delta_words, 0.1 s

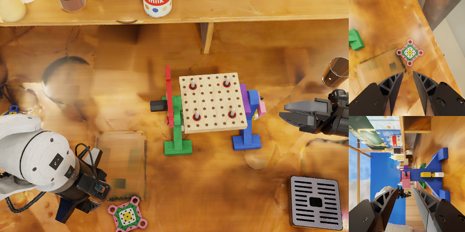R 262 656 305, -98 0 20, 0 100 0, 35. L -164 696 127, 21 98 -8, -37 0 -93, 32. Camera 784, 0 91 42, 100 0 0

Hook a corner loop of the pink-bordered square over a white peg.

R right 0 open 1 L left 3 down 10 near 2 tipaway 0 close 1
